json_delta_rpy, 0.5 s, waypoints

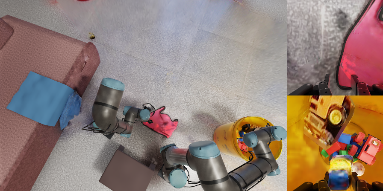R 500 -567 282, 0 0 -100, -82 -57 0, 43. L 224 91 57, 0 1 -100, 7 -100 -1, 43. Camera 76 3 1386, 24 16 -96, 56 -83 0

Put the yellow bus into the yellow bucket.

{"right": {"position": {"x": -1.4, "y": 0.9, "z": -78.1}, "rotation": {"roll": 0.0, "pitch": 0.1, "yaw": 0.0}, "grip": 0.11}, "left": {"position": {"x": -0.1, "y": 0.2, "z": -0.1}, "rotation": {"roll": -0.1, "pitch": -0.1, "yaw": 0.0}}}
